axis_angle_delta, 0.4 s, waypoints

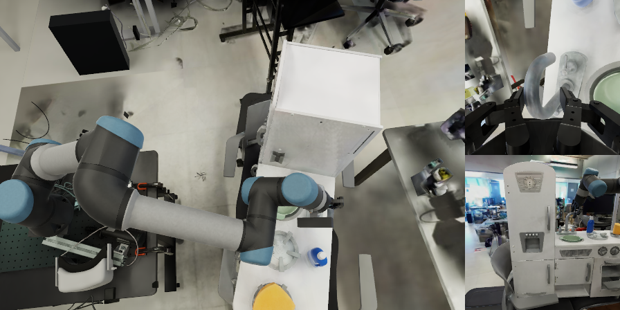R 942 -61 236, 49 4 -87, -86 15 -48, 46. Camera 633 -270 1133, 3 41 -91, 100 -7 0

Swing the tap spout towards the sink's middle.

position: -1.5 1.0 0.5; rotation: 0.50 0.04 -0.87 24.9; gripper: 4.6
